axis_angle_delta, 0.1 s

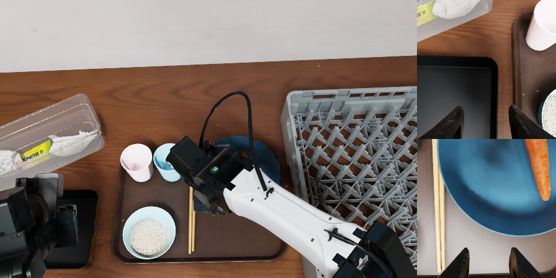R 286 -29 130, 28 -5 -96, -1 -100 5, 29. L 250 282 180, 66 1 -76, 2 -100 0, 34. Camera 2 -7 879, 50 0 -87, -4 -100 -2

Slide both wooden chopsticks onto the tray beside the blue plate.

right position: -1.3 -3.2 2.3; rotation: 0.59 0.20 0.78 3.4; gripper: 2.9
left position: 0.0 0.0 0.0; rotation: -0.22 0.97 0.12 0.1; gripper: 3.4
